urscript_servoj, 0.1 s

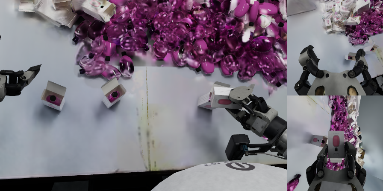R joints -136 20 78 -136 -109 32 23, 279 -184 149, 65 57 -49, 53 12 84, 51. L joints 109 -79 -121 -132 50 -30 -61, 358 338 209, 78 -25 -58, -29 -96 2, 120. Camera 151 204 854, 19 -22 -96, -4 -98 21
servoj([-2.3818, 0.3558, 1.3613, -2.3771, -1.8971, 0.5528, 0.3966]) # right
rq_move(147) # right
servoj([1.9026, -1.3857, -2.1115, -2.3119, 0.8807, -0.5163, -1.0576]) # left
rq_move(0) # left

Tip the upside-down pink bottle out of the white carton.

servoj([-2.5756, 0.3638, 1.5897, -2.4092, -2.0440, 0.4130, 0.5719]) # right
rq_move(153) # right
